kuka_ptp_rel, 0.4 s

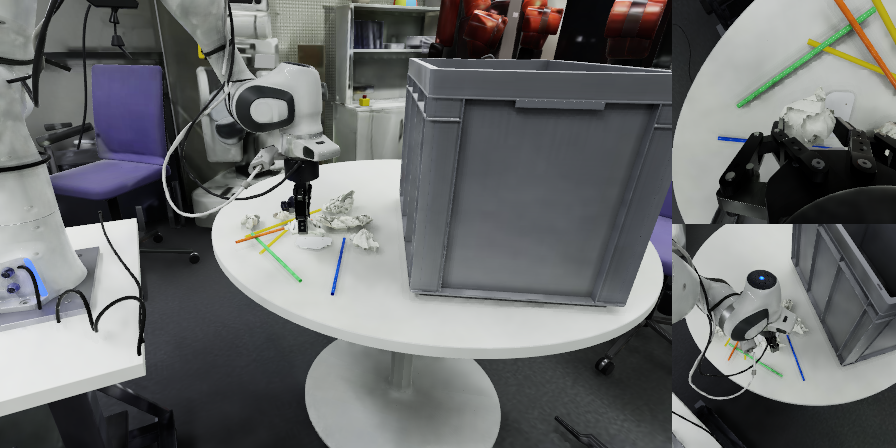R joints 0 18 -2 -135 2 154 22, 512 -20 80, 1 0 -100, 43 90 1, 64. Camera 223 -810 458, 39 83 -41, 91 -42 0

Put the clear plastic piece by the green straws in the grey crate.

PTP_REL {A1 1.20, A2 -13.65, A3 -0.68, A4 0.63, A5 -5.23, A6 -10.75, A7 -2.12}
GRIP(24.4)
